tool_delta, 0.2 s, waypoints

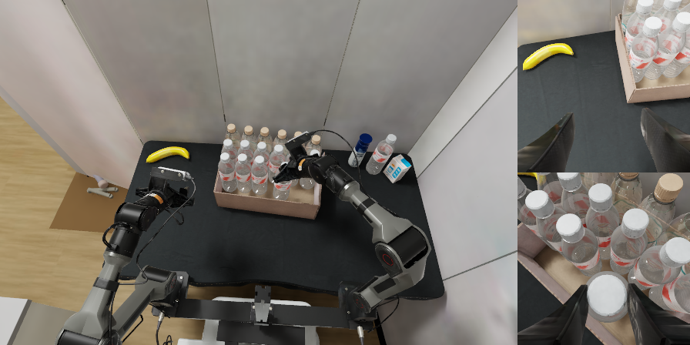R 88 805 519, -35 78 51, 83 1 55, 31. L -251 764 417, 13 70 70, 98 2 -21, 61. Camera 1057, 0 85 53, 100 0 0

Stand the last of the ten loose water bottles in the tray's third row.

R541502505500517502469 L498501502499499499501
